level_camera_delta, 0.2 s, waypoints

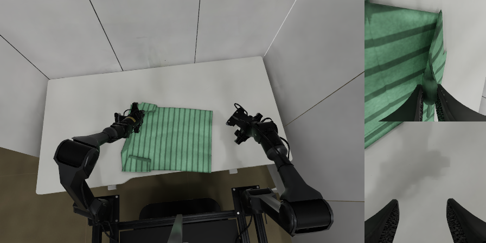R 250 827 274, -4 93 36, 64 -25 72, 49. L -203 939 387, 19 74 65, 3 -66 75, 12. Camera 983, 0 94 34, 100 0 0

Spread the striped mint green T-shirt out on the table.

R500500500500500500501 L503490505503501499488
